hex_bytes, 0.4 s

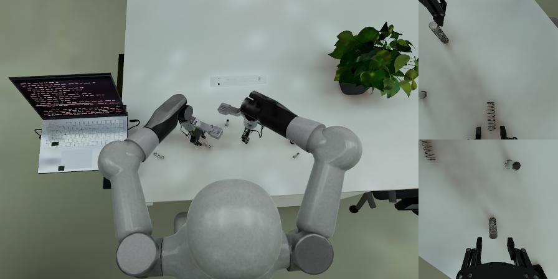R 181 1182 427, 6 100 -3, 53 -1 85, 44. L -30 1235 422, 31 94 -16, -45 -1 -89, 33. Camera 1277, 1 95 32, 100 -1 0

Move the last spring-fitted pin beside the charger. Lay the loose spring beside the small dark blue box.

7E87ED99B8008008005F389981690C800800800837
